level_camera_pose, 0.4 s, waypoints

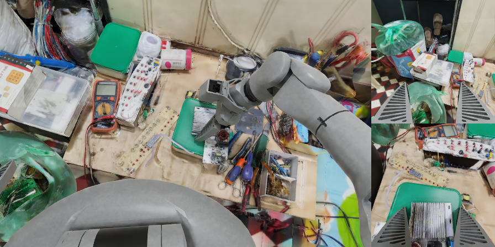R 98 752 293, -39 92 5, 14 0 99, 119. L -356 516 91, -6 59 80, 100 -1 8, 119. Camera 835, 7 94 35, 100 -7 0
R525688323461592505514500599119 L411629273494559580600499508119

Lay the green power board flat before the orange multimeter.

R525688323461592505514501599111
